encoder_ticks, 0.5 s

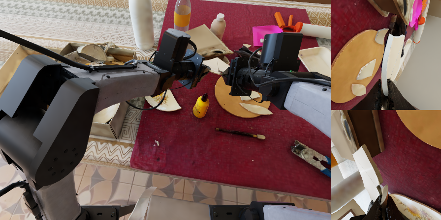R joints -2 87 52 -11 -17 92, 406 -193 127, 68 27 -68, -72 7 -69, 5. L joints -34 118 77 10 23 -89, 433 -139 120, 43 -77 -48, 42 -30 86, 7. Camera 59 -4 561, 45 0 -89, 0 -100 0
2029,3032,2639,1924,1852,3100,5,1666,3391,2924,2163,2309,1032,7

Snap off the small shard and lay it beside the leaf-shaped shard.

1878,2951,2473,1979,1727,2872,0,1665,3391,2924,2162,2311,1035,0
